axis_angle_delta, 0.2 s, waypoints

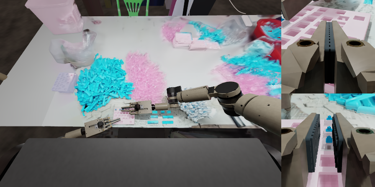R 334 114 34, -2 98 -18, 100 2 0, 10. L 269 147 24, 36 -91 -20, -93 -36 0, 0. Base. Head 0 66. Camera 172 1 640, 41 0 -91, 0 -100 -1

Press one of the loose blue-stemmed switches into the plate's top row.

right position: 0.0 0.0 0.5; gripper: 1.9
left position: 0.0 0.0 0.0; rotation: -0.24 0.95 0.18 0.1
base: 0.0 0.0 0.0
head: 0.1 0.1
